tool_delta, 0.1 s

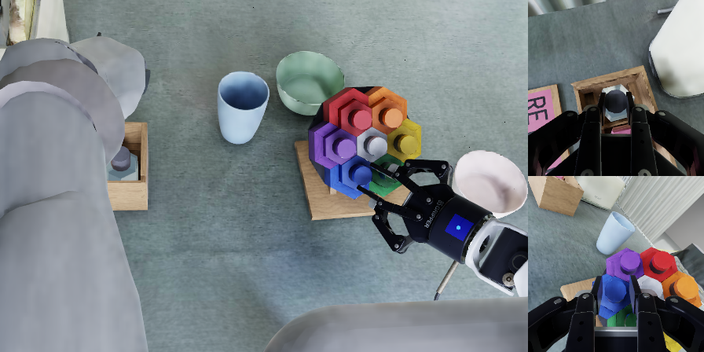R 246 736 484, -68 30 67, 43 -57 70, 33. L -215 755 512, -57 81 11, 17 -1 98, 27. Camera 845, 11 83 54, 99 -13 0

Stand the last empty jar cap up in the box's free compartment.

R500500500500500500499 L495499506500500501473
